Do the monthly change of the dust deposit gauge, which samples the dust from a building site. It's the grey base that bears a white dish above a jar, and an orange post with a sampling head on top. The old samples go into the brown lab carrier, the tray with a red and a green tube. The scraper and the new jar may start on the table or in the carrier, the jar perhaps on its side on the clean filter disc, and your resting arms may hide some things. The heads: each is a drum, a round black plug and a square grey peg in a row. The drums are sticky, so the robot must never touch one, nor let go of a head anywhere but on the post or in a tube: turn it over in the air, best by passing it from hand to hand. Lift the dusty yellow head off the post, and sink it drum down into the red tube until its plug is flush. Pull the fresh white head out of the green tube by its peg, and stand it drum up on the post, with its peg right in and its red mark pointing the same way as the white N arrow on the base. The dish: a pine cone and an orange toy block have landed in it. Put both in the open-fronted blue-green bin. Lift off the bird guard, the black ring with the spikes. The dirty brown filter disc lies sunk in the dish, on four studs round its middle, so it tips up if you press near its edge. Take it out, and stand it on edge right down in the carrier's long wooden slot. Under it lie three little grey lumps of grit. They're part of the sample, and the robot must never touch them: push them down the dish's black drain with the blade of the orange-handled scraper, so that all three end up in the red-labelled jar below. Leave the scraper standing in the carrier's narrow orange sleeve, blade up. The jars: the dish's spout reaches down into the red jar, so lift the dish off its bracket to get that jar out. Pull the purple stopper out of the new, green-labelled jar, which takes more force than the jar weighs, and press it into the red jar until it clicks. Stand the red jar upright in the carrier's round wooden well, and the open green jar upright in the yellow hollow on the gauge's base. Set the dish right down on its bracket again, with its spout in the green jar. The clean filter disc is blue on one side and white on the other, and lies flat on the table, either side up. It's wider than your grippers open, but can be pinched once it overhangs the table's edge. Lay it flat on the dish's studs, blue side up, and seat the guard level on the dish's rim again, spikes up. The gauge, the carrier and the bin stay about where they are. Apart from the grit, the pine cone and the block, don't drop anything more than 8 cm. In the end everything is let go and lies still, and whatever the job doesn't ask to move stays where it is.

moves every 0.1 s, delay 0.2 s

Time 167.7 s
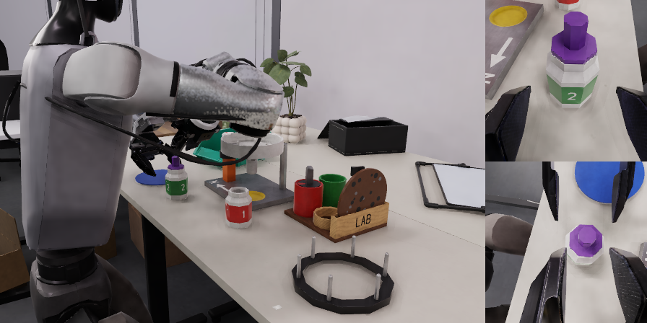C516 R468552456451573547570501572031e505516393 L460566464561549438429499430063e412506486

L498501501
hold
hold
hold
hold
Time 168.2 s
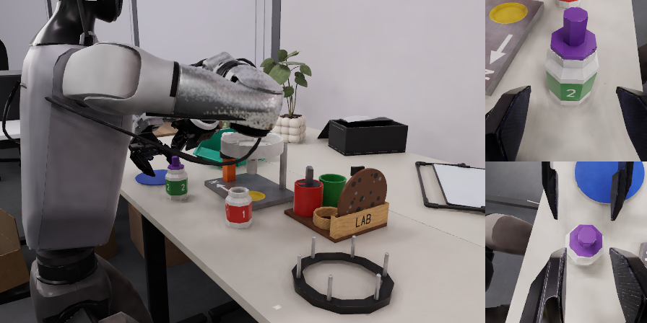C516 R468552456451573547570501572031e504517393 L459567464561549438430498429063e413507486

R497506503500501500500 L506505494
R494510506500502500500 L511508489499501499500
R494513507 L512510486
R498511504 L508505490500503498500
R500510503499503499500 L507504493
R499509503 L507504493500502498500
R497509503 L508504492
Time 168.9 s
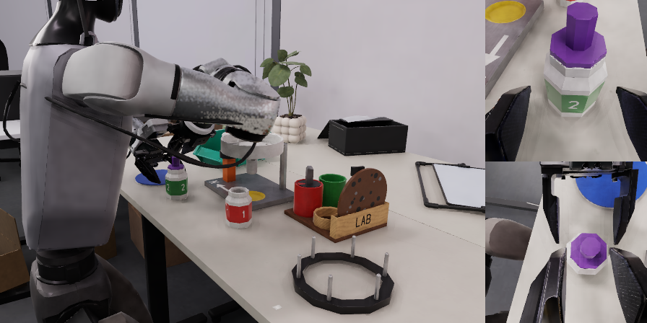C516 R465555458451573548571501571031e503519395 L463570461562548438430498429063e416509486

R498509503 L507503493
R499509503500502499500 L507503493501502498500
R499508503 L507503493500503498500
R498507502 L506503492500503498500
R498506501 L505501495
